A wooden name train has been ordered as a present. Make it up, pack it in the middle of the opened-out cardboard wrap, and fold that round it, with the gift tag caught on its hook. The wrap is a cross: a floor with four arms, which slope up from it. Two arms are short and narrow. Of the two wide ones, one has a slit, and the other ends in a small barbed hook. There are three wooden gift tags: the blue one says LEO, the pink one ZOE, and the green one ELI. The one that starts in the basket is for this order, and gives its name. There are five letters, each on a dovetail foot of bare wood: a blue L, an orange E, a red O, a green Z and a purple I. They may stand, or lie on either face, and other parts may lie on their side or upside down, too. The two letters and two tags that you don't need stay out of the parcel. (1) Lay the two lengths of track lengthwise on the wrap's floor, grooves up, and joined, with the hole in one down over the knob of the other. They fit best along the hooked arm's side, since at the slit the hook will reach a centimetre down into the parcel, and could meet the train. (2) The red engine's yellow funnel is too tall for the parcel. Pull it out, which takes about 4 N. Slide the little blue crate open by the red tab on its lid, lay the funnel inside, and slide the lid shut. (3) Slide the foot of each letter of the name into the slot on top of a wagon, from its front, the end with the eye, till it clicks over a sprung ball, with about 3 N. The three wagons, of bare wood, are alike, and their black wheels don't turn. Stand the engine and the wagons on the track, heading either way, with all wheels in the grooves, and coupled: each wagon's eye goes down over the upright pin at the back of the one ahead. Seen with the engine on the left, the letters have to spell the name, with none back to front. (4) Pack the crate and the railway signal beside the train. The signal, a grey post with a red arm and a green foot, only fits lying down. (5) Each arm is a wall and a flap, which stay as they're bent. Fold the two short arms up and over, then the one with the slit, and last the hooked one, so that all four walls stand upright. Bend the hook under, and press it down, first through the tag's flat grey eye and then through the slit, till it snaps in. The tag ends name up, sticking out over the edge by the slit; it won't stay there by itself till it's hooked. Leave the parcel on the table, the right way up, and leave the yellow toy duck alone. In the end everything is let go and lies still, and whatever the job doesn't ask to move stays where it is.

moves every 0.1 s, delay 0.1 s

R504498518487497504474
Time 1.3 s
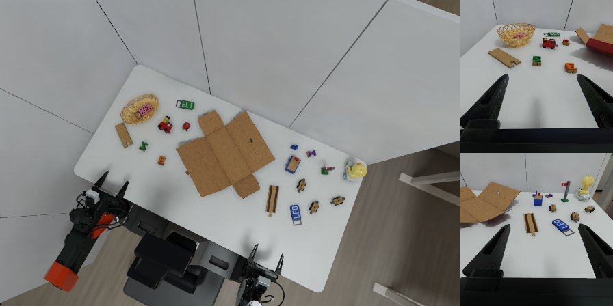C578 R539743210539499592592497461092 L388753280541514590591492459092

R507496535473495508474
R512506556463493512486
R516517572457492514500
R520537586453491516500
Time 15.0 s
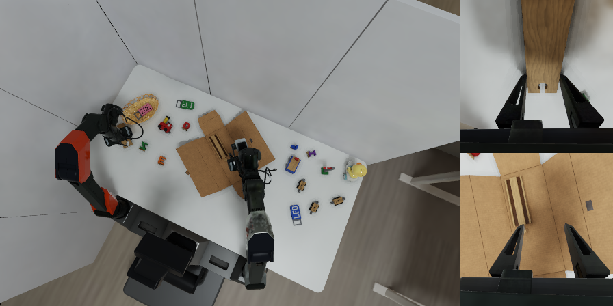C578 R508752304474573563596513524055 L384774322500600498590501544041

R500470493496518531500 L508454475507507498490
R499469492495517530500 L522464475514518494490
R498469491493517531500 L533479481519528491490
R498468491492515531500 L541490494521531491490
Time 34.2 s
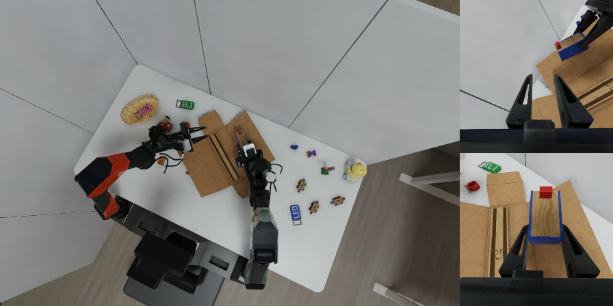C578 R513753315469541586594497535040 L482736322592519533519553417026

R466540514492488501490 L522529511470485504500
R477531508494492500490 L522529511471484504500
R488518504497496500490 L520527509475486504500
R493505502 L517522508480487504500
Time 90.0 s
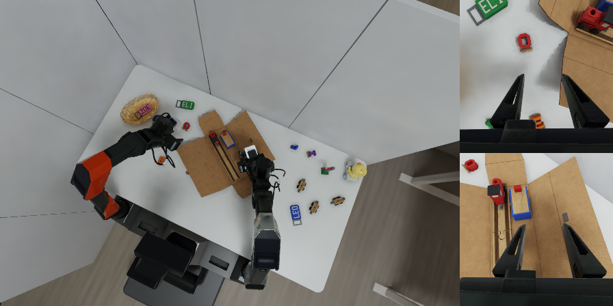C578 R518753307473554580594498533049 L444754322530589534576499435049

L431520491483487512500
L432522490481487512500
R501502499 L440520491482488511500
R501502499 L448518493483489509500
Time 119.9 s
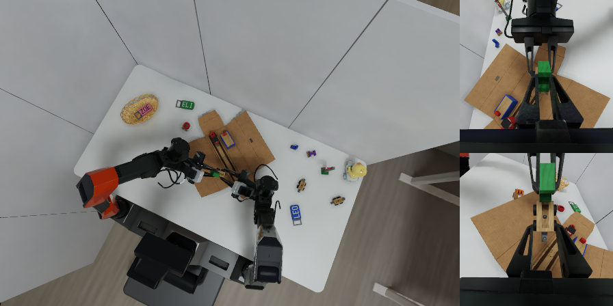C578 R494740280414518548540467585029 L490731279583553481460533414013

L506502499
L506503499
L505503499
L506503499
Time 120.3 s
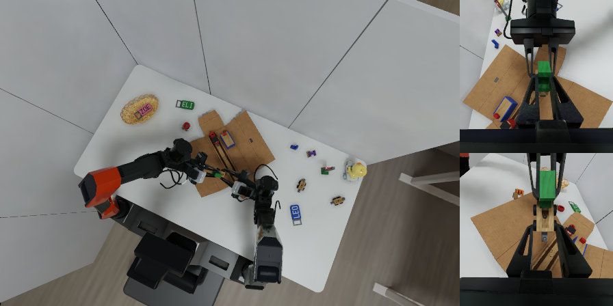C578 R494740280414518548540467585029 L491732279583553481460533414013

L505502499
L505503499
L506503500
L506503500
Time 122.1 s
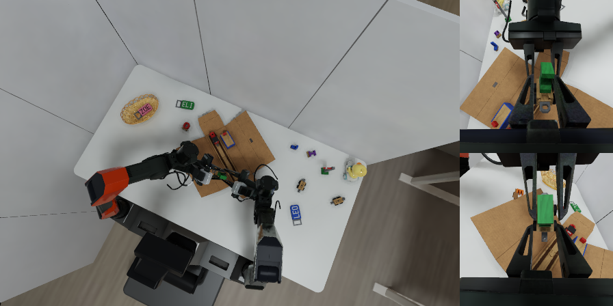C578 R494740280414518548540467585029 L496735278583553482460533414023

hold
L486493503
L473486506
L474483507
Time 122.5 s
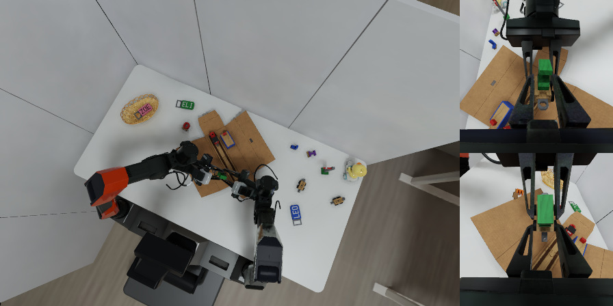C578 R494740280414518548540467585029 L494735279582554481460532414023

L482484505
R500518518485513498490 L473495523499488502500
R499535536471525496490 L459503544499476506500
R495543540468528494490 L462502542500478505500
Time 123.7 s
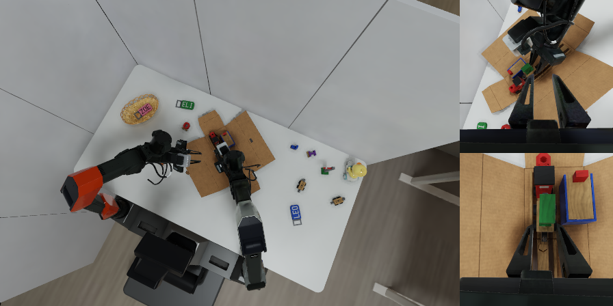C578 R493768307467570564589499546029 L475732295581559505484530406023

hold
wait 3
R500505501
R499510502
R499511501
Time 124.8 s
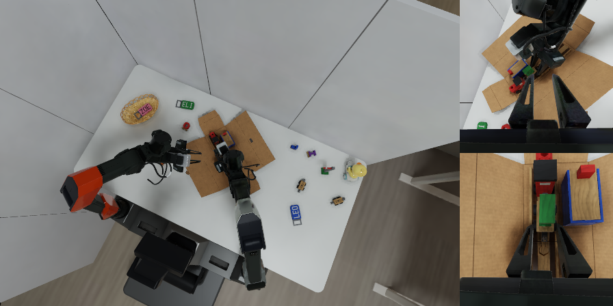C578 R493771308467570564589500546029 L475732295581559505484530406023

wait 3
R499502500
R499503500
R499505500
R500508500
R501507499
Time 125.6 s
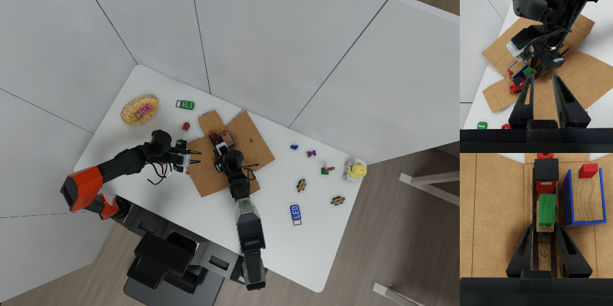C578 R492772308467570564589500546029 L475732295581559505484530406023

R501506499
R501503500
R501503500
R501503499
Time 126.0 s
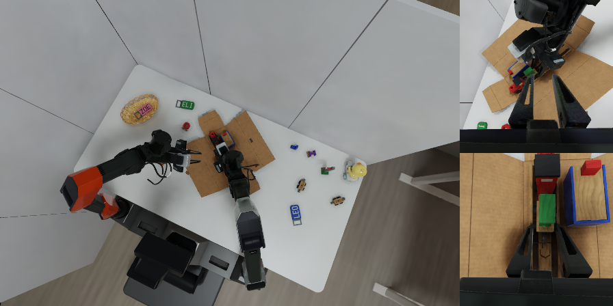C578 R492773308467569564589500546029 L475732295581559505484530406023

R501503499
R501503499
R501503499
R501503499
R501502499
R501502500
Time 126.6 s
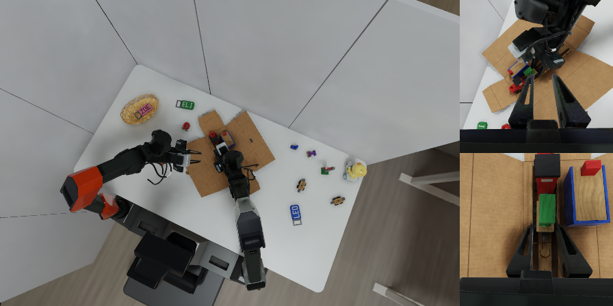C578 R492773308467569564589500546029 L475732295581559505484530406023

hold
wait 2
R499501499500500500514
R499501499500500500506
R500501499
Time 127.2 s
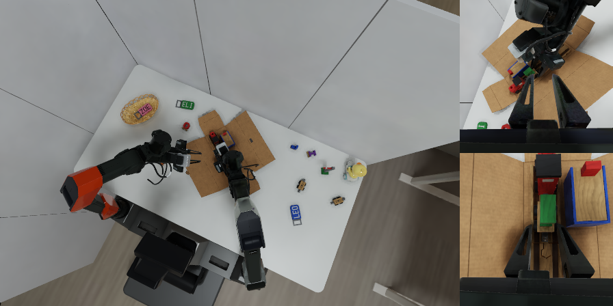C578 R492773308467569564589500546035 L475732295581559505484530406023

hold
hold
hold
R503491497 L497512521491487507527
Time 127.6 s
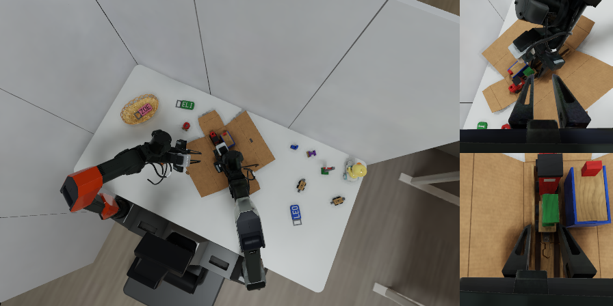C578 R492773308467569564589499546035 L475732295581559505484530406023

R506480494 L493523542481474514527
R508472492 L489532554479468517515
R507466494503501501500 L486536554481467518500
R522459492505505500500 L482537551483467517500
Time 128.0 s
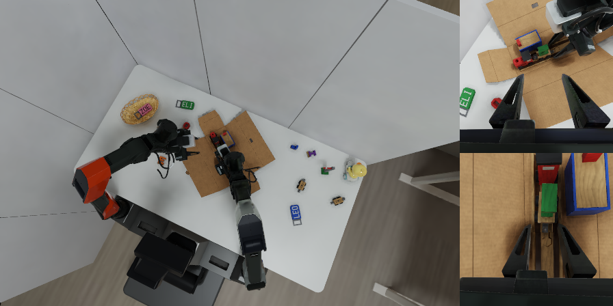C578 R494772304468573561589501545035 L470740311565574516518506402050

R537455488505509499500 L479537550484466516500
R543458487505511499500 L474540547485465516500
R539460489506511500500 L472541546486464515500
R527469492506508500500 L473537538489470513500
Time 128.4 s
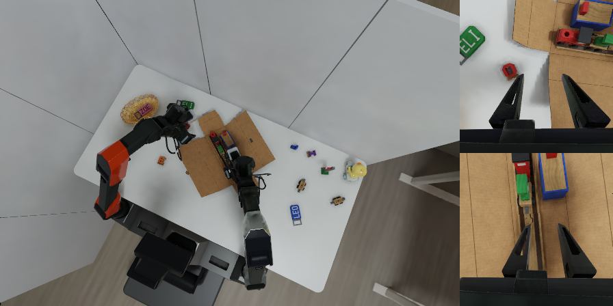C578 R506762299476573564593499536035 L460755329535591523564495423050

R518476495505505500500 L476533532492475512500
R508483498504503500500 L484523519496483508500
R504488501503501500500 L491515511499491504500
R501491502 L495506503499496502500
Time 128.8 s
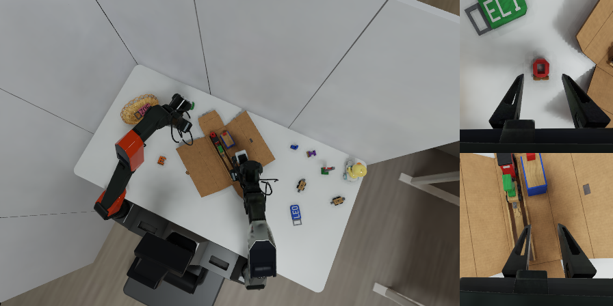C578 R512756297480571568595498530035 L451766340514596522585499448050

R501491502 L499502501
R501491503503500501500
R501492503503500501500 L500503500
R501494502 L500502500
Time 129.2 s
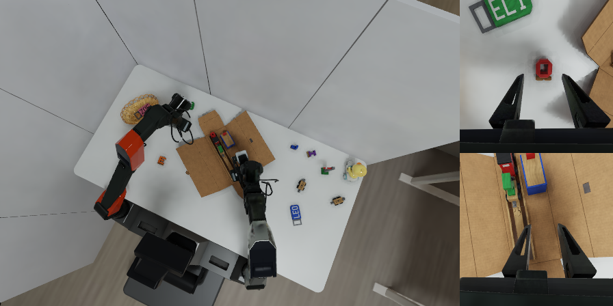C578 R512756296480571567595498530035 L451766341514596523586500450050

R500495502
R500496501
R500498501
hold
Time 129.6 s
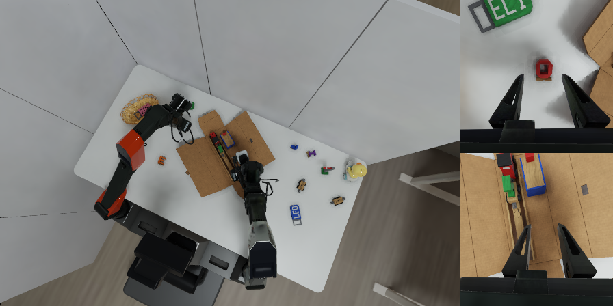C578 R512755297480570568595498530035 L451766341513597522586500450050

hold
hold
hold
L502509497500501499500
L504518493499502499500
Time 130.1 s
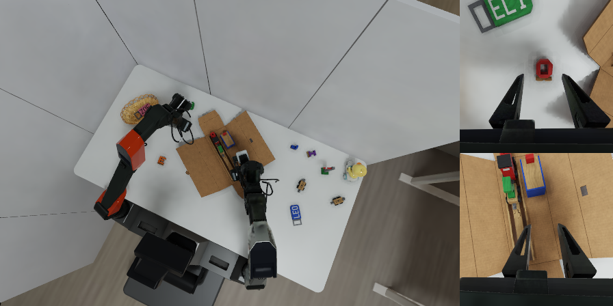C578 R512755297480570568595498530035 L451767341513596523587500450050

L500522493
L500518498
L501514500
L501510499
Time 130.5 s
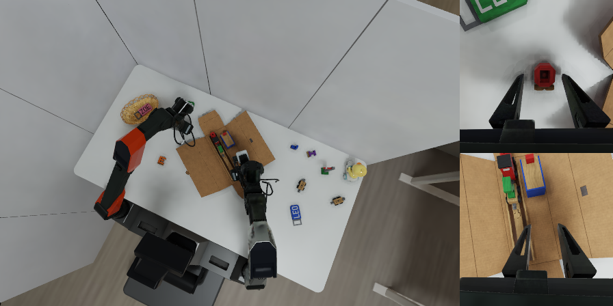C578 R512755297480570569595498530035 L451775340513597522586500449050

L501504500
hold
hold
hold
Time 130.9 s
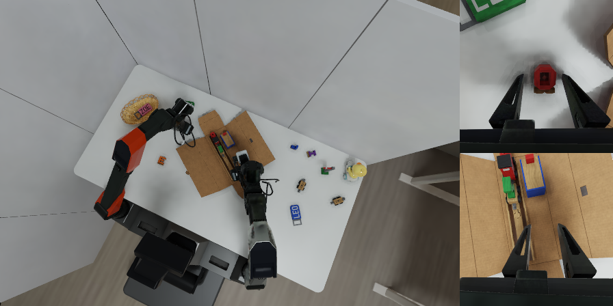C578 R513755297480570569595498530035 L451776340513597522586500449050

L502500499
L503500498
L503500498500500500464
L502500498500500500464
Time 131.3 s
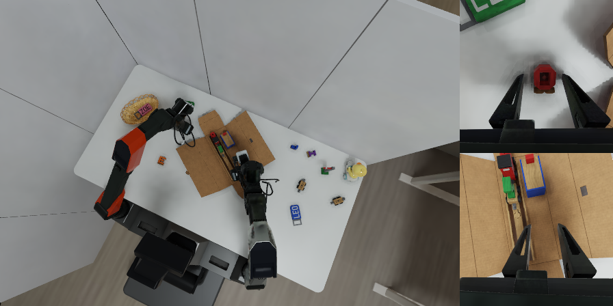C578 R513755297480570569595498530035 L451776340513597522586500449043

L502501498500500500478
L502500499500500500489
L502500499500501500489
L501501498500501500489
hold
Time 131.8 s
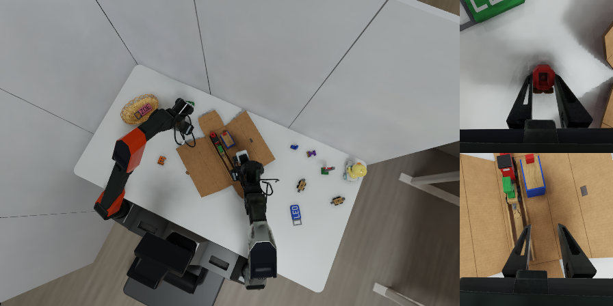C578 R513755297480570569595498530035 L452776340514597522586499449026

hold
hold
hold
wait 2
R501494505501511513517 L500488499
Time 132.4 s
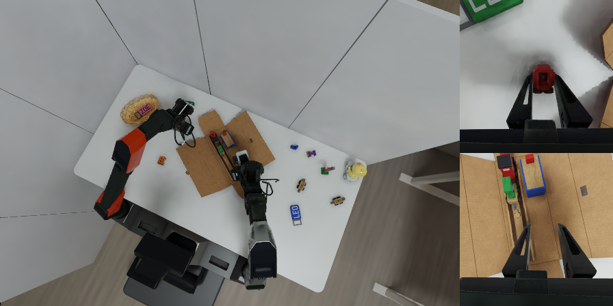C578 R513755297480570569595498530035 L452776340514597522586499449026

R503489510503521525517 L500476499
R505488511503522529509 L510466501503501496490
R505489509502521530500 L518462502506503492490
R506488509502520531500 L538461500511508485490
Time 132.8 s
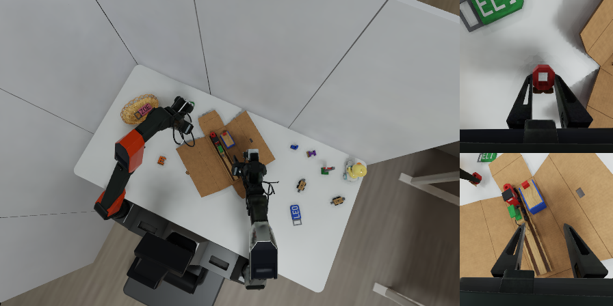C578 R513750301477560577595532504051 L453768339516596522585498447026

R505487509502519532500 L554462500516511478490
R505488509501518533500 L561460494517513476490
R505489509500517533500 L558458490516513477490
R505489510500515533500 L558460487515514478490
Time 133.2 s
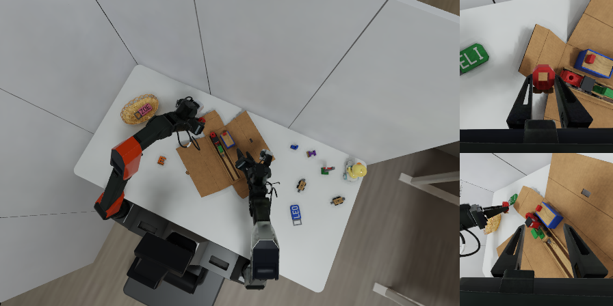C578 R515744305473546585565573481051 L475754339546581536574487433026

R504488510500514534500 L557461485514515479490
R504488510499512535500 L557464481514516479490
R504489510499511535500 L557466479514516479490
R505487511499510535500 L551473478512514482490
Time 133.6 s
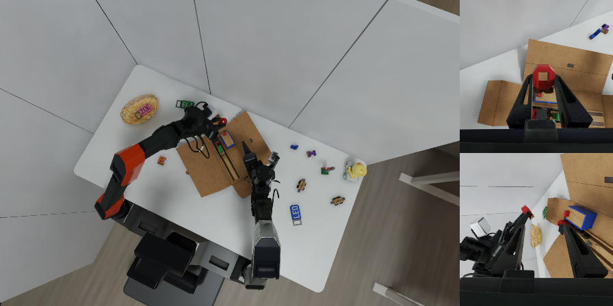C578 R516736309470531590515595473051 L499739332576555536552483416026

R504487511499508536500 L546475478511513483490
R504489511499505531500 L532489484507510489490
R504491510499504527500 L521497490504506493490
R504494508499503519500 L510498497502502497490
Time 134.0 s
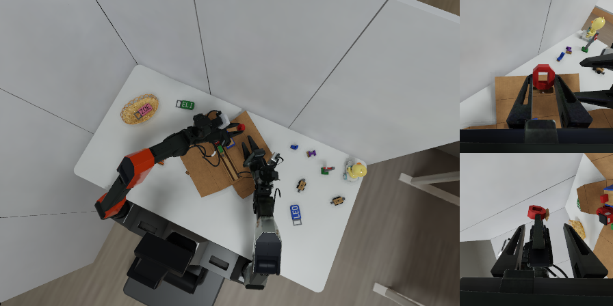C578 R517730313468516593464589472051 L515731324590534527534485407026

R502495505500501511500 L502498501
R501498503500500505500 L500497501
R501500502 L499496501
L499496501
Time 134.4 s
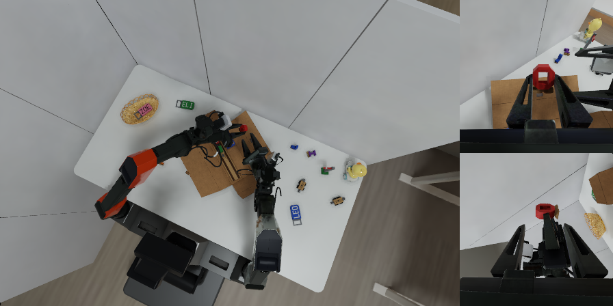C578 R518728315467512594451583472051 L517732323591533526532486406026

L500496501
L500498501
L500498501
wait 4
R494503509499501500500
R488506518
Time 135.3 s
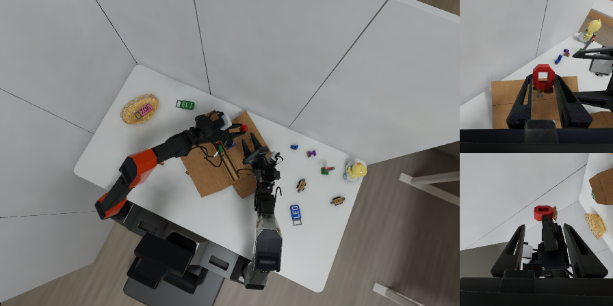C578 R518728315468512594451583473051 L517731323591533526532486406026

R485508521
R487511520
R491510515
R493508511
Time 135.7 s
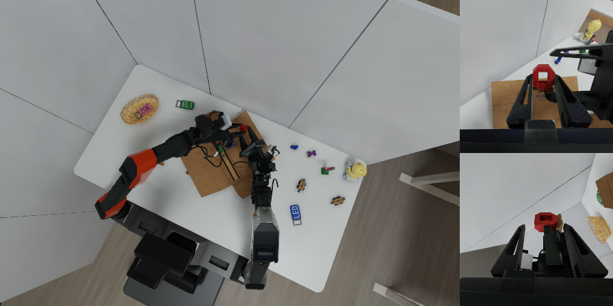C578 R515728322468511594451583474051 L517731323591533526532486406026

R495506506
R497504502
R497503500
R497502500
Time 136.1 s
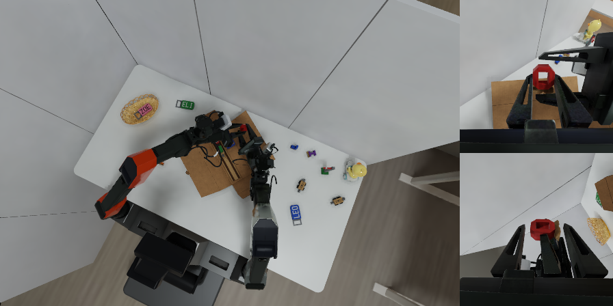C578 R514729324468512594451583473051 L517731323591533526532486406026

R497501500
R498501500
hold
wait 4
R500500500499500500472
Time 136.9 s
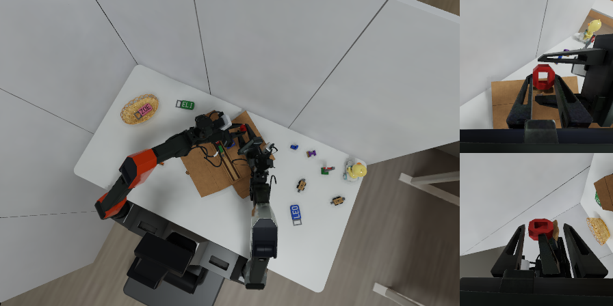C578 R514730324468512594451583472051 L517731323591533526532486406026

R500500500499500500472
R499500499500500500485
R499500499500500500489
R499500500500499500489
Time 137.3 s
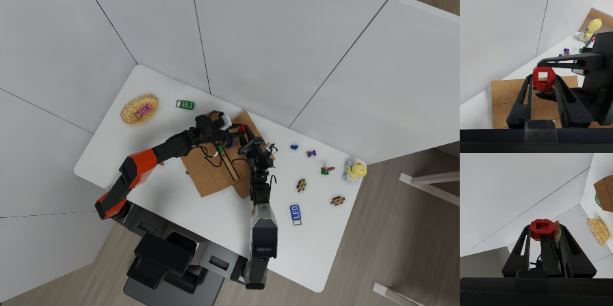C578 R514730325468513594451583472035 L517731323591533526532486406026

R499501499499499500489
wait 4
R500499500 L500499500501500499514
R500498499501500500490 L500500500501500499512
R500498500 L485495498500500500508
R501498501 L471491495
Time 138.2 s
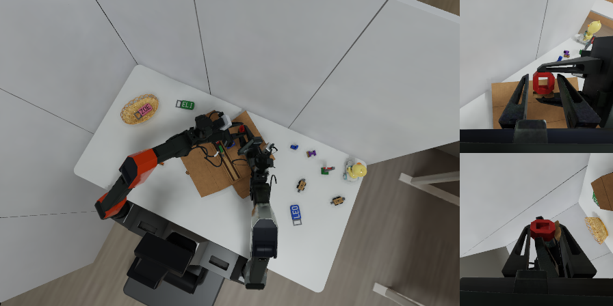C578 R513731324467514593451582470035 L516731323591532527532486406037

R502497501 L472486495
R502497501 L479489496
R488493475508487495490 L476488476503516502493
R473490448515473490490 L468485457507532505493
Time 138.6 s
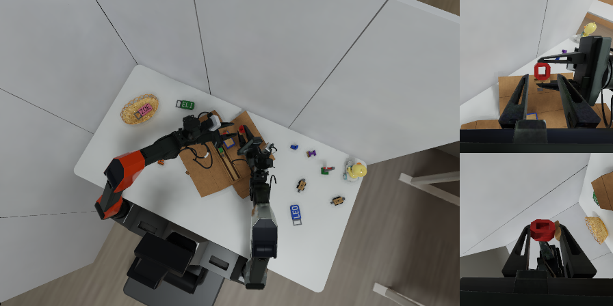C578 R512730323463512592454583470035 L507726319592531523527488405036

R471487434519469488490 L460485452506536503495
R472482433522470488490 L459487450503537500500
R473484439521473489490 L462500455497533500500
R473488445520475490490 L467506461493528499500
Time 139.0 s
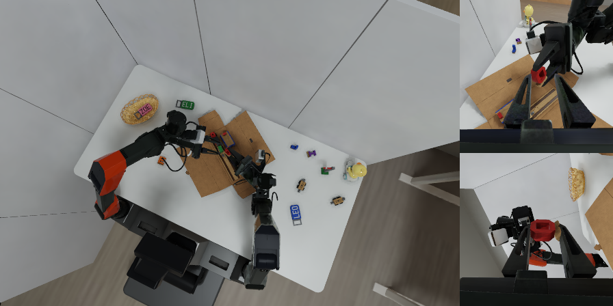C578 R496727295423500564484597481035 L491721296589533469468496405030

R481491461515483493490 L477507474493518499500
R489494475509490496490 L486509484493510500500
R494495487504495498490 L493507493496505500500
R499496496 L497504498
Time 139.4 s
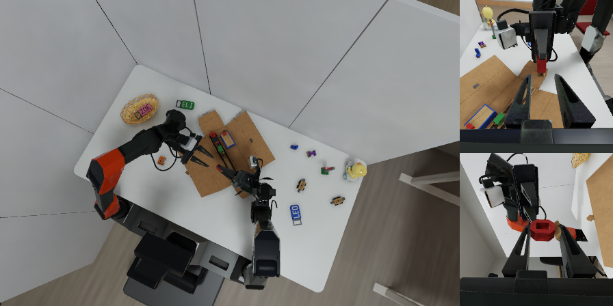C578 R491725284413497549493599493035 L485723288582528451451491413030

R500498499 L498502500
L498501500
L498502500
L499502500
hold
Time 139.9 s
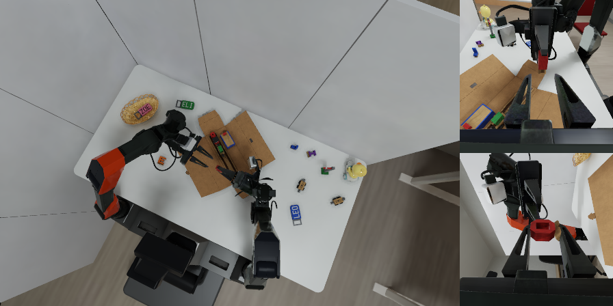C578 R490724283413497549493600494035 L485723288582528450451490414030

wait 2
L509502493502499499500
L519504486503498498500
L523507482
L521507484
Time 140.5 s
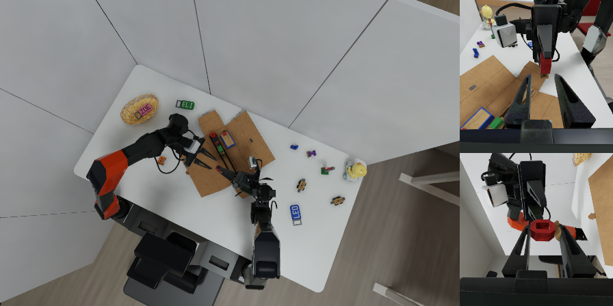C578 R490724283413497549493600494035 L489725285583528452452491413030

L515506491
L511505494
L506503498
L503501499
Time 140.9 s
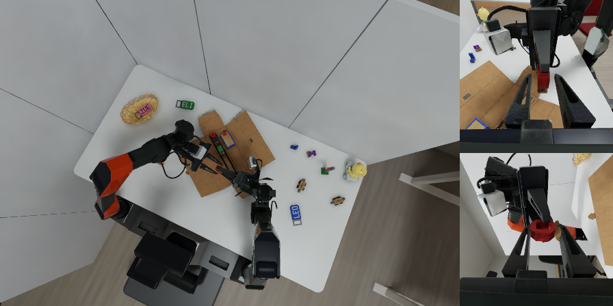C578 R490724283413497549493600494035 L494726282583527451452492413030

L502500500
L502500500
L502500500
L502500500
hold
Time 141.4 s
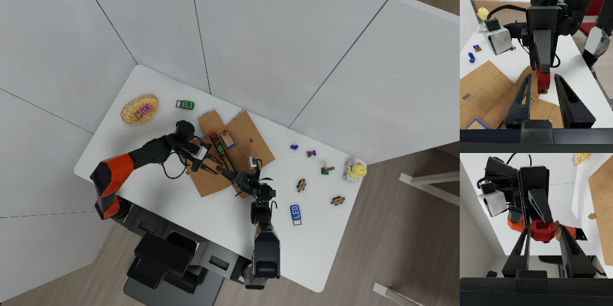C578 R490724283413497549493600494035 L494726282583528452452492413030

hold
hold
hold
L500500500500500500476
L500501500500500500476
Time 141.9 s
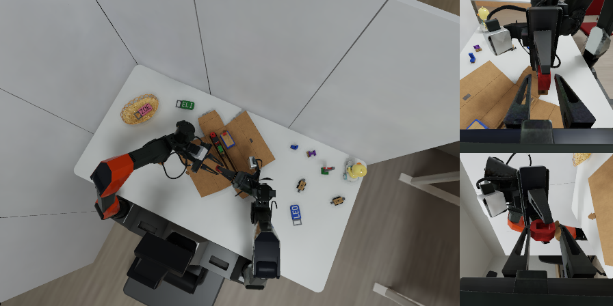C578 R490724283413497549493600494035 L494726282583528452452493413024

L500501499500500500488
L500501500500500500493
L500500500500500499493
L500500500500500500493
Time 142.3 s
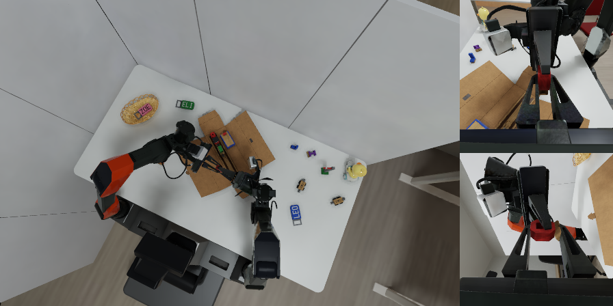C578 R490724283413497549493600494035 L494726282583528452452493413013

hold
hold
hold
hold
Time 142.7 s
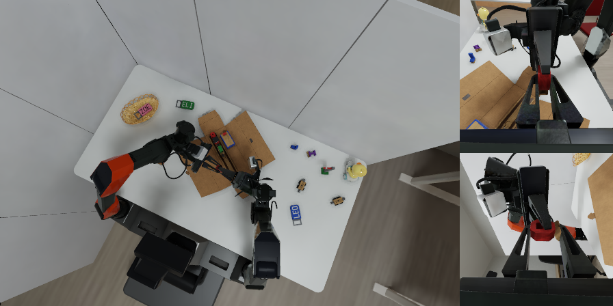C578 R490724283413497549493600494035 L494727282583527452452492413013

R500500500501500500514
R500500500501500500512
R500500500500500500508
hold
